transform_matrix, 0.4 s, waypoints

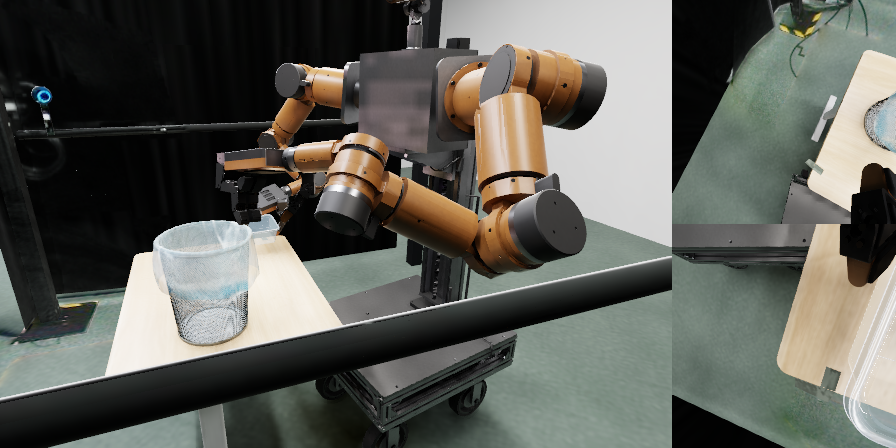R 356 -451 71, -12 2 -99, -79 60 11, 70, tips -86 -64 156, -132 -151 133, -101 -166 140, -38 -90 39, -19 -109 34. L 591 209 376, -5 4 -100, 83 -55 -6, 58, tips -95 73 150, -108 131 153, -85 151 150, -38 90 38, -18 109 35. Base. Camera 887 984 659, -48 -81 -34, -86 51 0
right matrix: -0.602 -0.790 -0.117 0.356 -0.797 0.604 0.025 -0.451 0.051 0.108 -0.993 0.071; gripper: 0.070; thumb: -0.086 -0.064 0.156; index: -0.132 -0.151 0.133; middle: -0.101 -0.166 0.140; ring: -0.038 -0.090 0.039; little: -0.019 -0.109 0.034
left matrix: 0.552 0.833 -0.046 0.591 0.834 -0.550 0.037 0.209 0.006 -0.059 -0.998 0.376; gripper: 0.058; thumb: -0.095 0.073 0.150; index: -0.108 0.131 0.153; middle: -0.085 0.151 0.150; ring: -0.038 0.090 0.038; little: -0.018 0.109 0.035
base: 0.000 0.000 0.000

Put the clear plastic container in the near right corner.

right matrix: -0.602 -0.790 -0.117 0.356 -0.797 0.604 0.025 -0.451 0.050 0.108 -0.993 0.049; gripper: 0.068; thumb: -0.086 -0.065 0.155
left matrix: 0.552 0.833 -0.045 0.591 0.834 -0.551 0.037 0.209 0.006 -0.058 -0.998 0.375; gripper: 0.057; thumb: -0.094 0.073 0.149
